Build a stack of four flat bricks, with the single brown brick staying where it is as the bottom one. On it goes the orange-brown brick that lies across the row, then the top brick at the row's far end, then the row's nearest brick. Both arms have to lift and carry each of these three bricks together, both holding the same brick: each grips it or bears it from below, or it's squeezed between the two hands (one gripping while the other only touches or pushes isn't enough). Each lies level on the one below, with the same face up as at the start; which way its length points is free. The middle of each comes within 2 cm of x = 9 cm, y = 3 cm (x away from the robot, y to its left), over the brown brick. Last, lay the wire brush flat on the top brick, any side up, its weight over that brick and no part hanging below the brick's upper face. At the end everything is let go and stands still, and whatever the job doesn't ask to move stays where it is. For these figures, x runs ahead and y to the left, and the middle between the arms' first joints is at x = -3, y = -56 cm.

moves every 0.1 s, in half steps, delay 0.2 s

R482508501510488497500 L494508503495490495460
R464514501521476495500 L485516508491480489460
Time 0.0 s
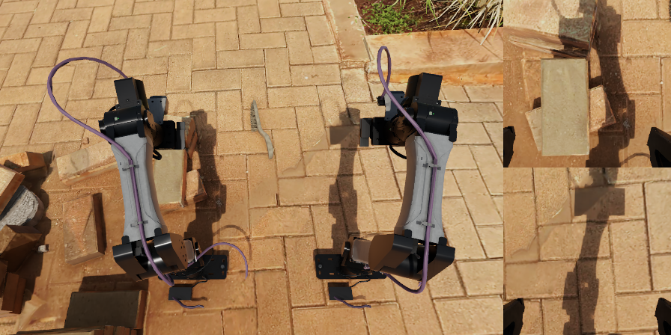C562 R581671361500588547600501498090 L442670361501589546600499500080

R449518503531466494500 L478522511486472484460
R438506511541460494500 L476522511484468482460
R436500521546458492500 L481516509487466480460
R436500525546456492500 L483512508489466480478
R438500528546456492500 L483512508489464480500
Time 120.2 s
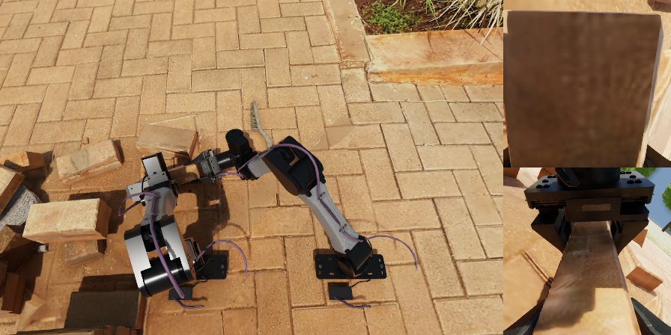C562 R444723361405509470470442576050 L422726358464578552474438574050

R494470487514494512490 L487464522513498506460
R492456487516492514490 L483442532519496509490
R488440486518492515490 L478420541527496512490
R490430488516494514490 L478410541527496512490
R491422491514494514490 L478400541525496512490
R491412493514496514490 L478390541527496512490
R490402499514498514490 L478380543528498514490
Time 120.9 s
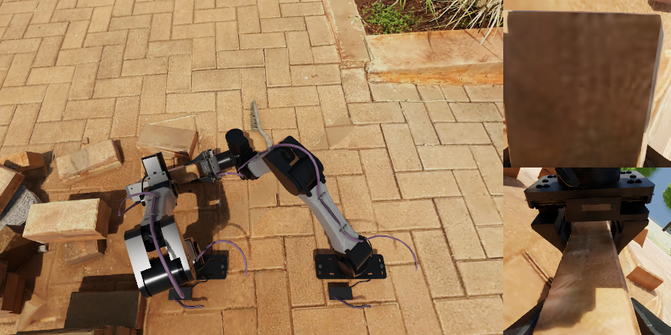C562 R444722361405510469469443576050 L422726358465579551473439575050

R489396505518500517490 L475372547532498517490
R488388510520502519490 L472364555536498519490
R486392514523504521490 L469364564539500522490
R485394518527506524490 L466366570541502524490
R483396520529508524490 L465368574543502526490
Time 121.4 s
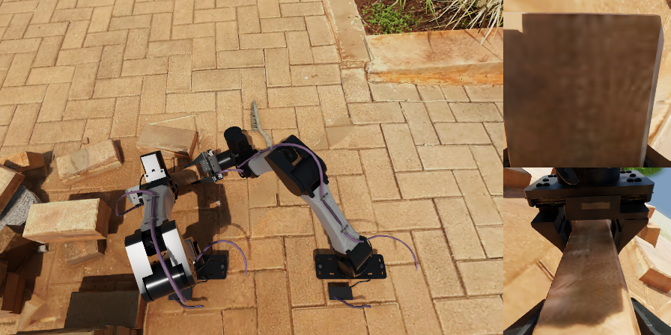C562 R446721358407512464463451579050 L424725354468584544468447578050

R483400520529508526490 L465370574545504526490
R483400520531508527490 L465370574545504526490
R483400522531508527490 L463372576545504526490
R483400522531508527490 L465370576545504526490
R483400522531508527490 L465370576545504526490
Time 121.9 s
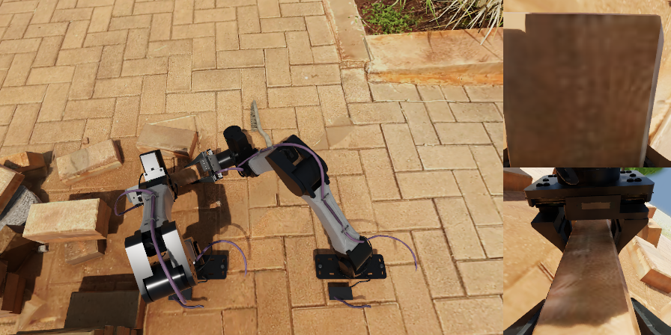C562 R446720358407512464463451579050 L424724353468584543467447578050

R483400522531508527490 L465370576544504528490
R483400522531508527490 L465370576544504528490
R483400522531508527490 L463370576544504528490
R483400522531508527490 L463370576544502528490
R483400522531508527490 L463370576544502528490
R500500500500500500490 L500500500500500500490
L500500500
R498494502 L499494506
R495490505 L497490508
R495490505 L497490508
R493480495505498507490 L503482521510504501490
R490468486509492509490 L507472533516508500490
R490468486509492509490 L506472531516508500490
R490468486509494509490 L504472531516506500490
R490466488509494509490 L504468531516506500490
R490464488509494509490 L504466531516506500490
R489458490509494511490 L502460531516506502490
R489452490510496512490 L501454533516506502490
R489438494510498512490 L500442532518506504490
R488426500512500512490 L496428532517506506490
R487408504514502514490 L494410531517506508490
R486392512518506517490 L489394535519506511490
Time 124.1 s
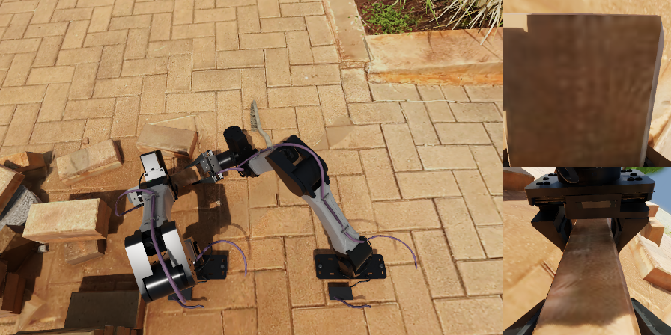C562 R446721358408513463461454580050 L425725352469586541466450579050

R483378520522510519490 L484380540524508516490
R482364530529512524490 L477364549527510520490
R481358538533516527490 L474358553531510525490
R480358544535518527490 L472358555531510527490
R480374542535518527490 L472374553531510525490
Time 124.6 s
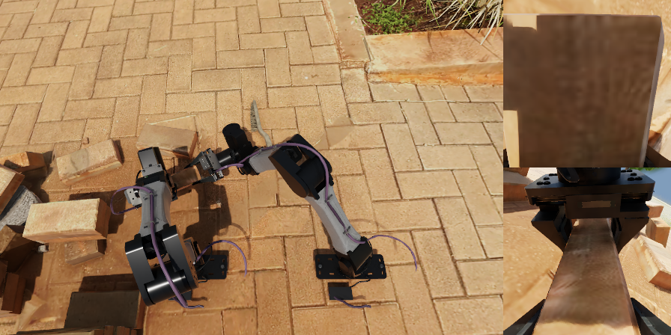C562 R447715356409514462460458581050 L425719351471588538464454581050

R480386540533516525490 L473388551531508525490
R480396540533516525490 L473398549531508525490
R481398538533514525490 L473400549531506525490
R481398538533514525490 L473400549531506525490
R480398540533514525490 L473400549531506525490
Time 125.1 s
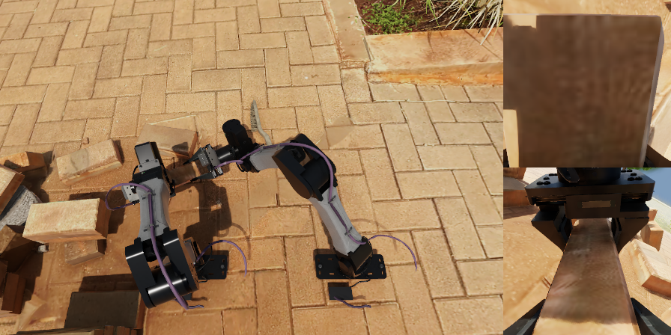C562 R447712357408514463460457581050 L425717351472588538465453581050

R480398540533514525490 L473400549531506525490
R478398539533514527490 L473400549531506525490
R483406520529506524490 L469394560539506526490
R486416500525496524490 L467388574545504525490
R490424482519488523490 L466382586553502526490
R490424484519488523490 L466382586553502526490
R490424486521490523490 L466382584553502526490
R490424486521490523490 L466382584553502526490
R490424486521490523490 L466382584553502526490
R490424486521490523490 L466382584553502526490
R490424486519490523490 L466382584553502526490
R490426486519490521490 L466384584551502525490
R495438467514480518490 L464382596557500522490
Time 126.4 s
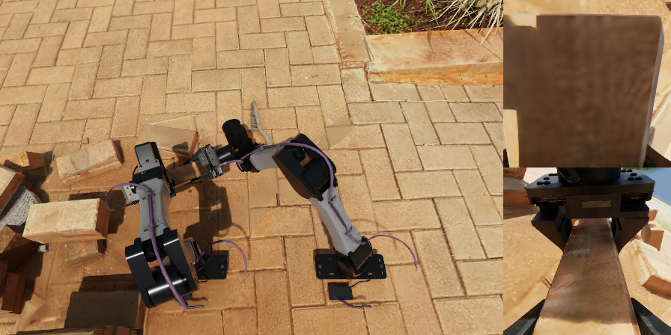C562 R447712357408514463460457581050 L425716351471587539465453581050

R497448467510480516490 L467394592554500520490
R499464467506480513490 L470410585548498517490
R501472464505480511490 L471420579546498515490
R501474464503480510490 L471422579544498514490
R501472466505480511490 L471420577544498516490
